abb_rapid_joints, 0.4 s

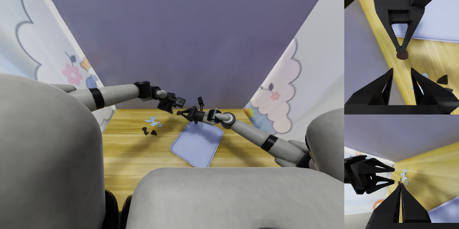R joints -13 44 -37 -112 96 22 -2, 509 8 109, 49 83 -27, 26 -43 -86, 1. L joints -55 48 -64 -104 -7 10 -51, 525 61 123, 19 -39 -90, -84 41 -36, 42. Torso joints 579. Base. Camera 64 61 560, 69 1 -72, 0 -100 -1
T_ROB_R: MoveAbsJ [-13.5,44.4,-37.2,-112.5,95.6,21.9,-2.2], vmax, fine, tool0;
T_ROB_R: g_MoveTo 1.1;
T_ROB_L: MoveAbsJ [-55.2,47.7,-63.8,-103.5,-7.4,9.6,-51.0], vmax, fine, tool0;
T_ROB_L: g_MoveTo 41.6;
Set_torso [579.2];
Set_base [0.0,0.0,0.0];

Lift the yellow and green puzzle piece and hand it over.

T_ROB_R: MoveAbsJ [-15.9,52.3,-40.7,-118.9,67.3,17.0,-4.0], vmax, fine, tool0;
T_ROB_R: g_MoveTo 0.0;
T_ROB_L: MoveAbsJ [-55.9,51.0,-63.5,-96.7,-17.0,-14.2,-56.5], vmax, fine, tool0;
T_ROB_L: g_MoveTo 42.6;
Set_base [0.0,-0.1,-0.1];
